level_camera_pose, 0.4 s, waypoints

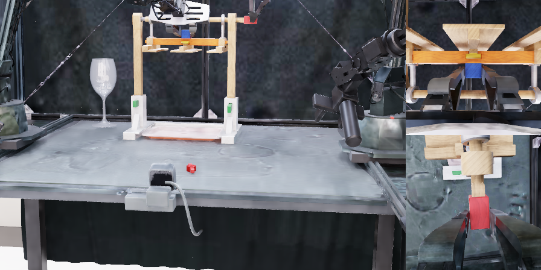R 130 -4 1608, -33 94 8, 17 -2 98, 19. L -45 37 1626, 15 44 88, -99 0 17, 24. Camera 321, 0 19 98, 100 -1 0
R533499652467594508517498598019 L489509656515544588401500517024

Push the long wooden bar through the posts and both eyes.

R534499651466594507517499599000 L489509656516544588402500518000
